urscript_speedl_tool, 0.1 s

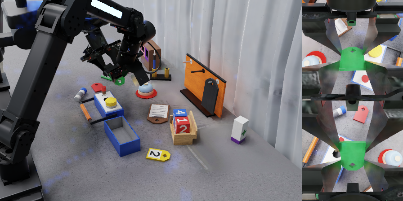R -110 479 927, -30 88 37, 67 -9 74, 43. L -133 461 945, 44 85 -31, -68 8 -73, 44. Camera 611, 0 53 85, 100 0 0

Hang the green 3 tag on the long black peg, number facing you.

speedl(in_tool([0.005, -0.002, -0.004, 0.05, 0.05, -0.06]), a=5) # right
rq_move(81) # right
speedl(in_tool([-0.011, 0.006, 0.007, -0.02, -0.07, 0.02]), a=5) # left
rq_move(150) # left
